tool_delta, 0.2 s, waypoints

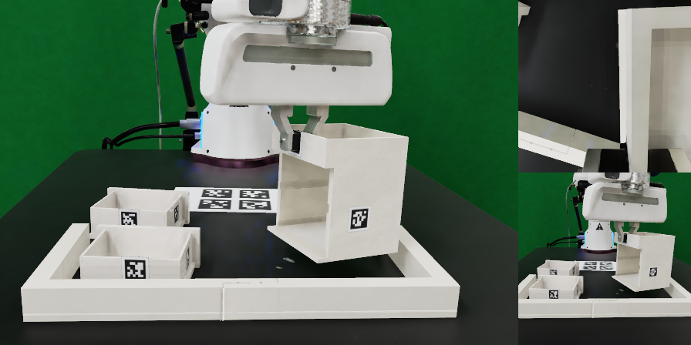R 42 95 550, -1 100 -3, 91 3 42, 4. Camera 242, 1 23 97, 100 -3 0

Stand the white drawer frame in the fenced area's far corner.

R479510496497503539496
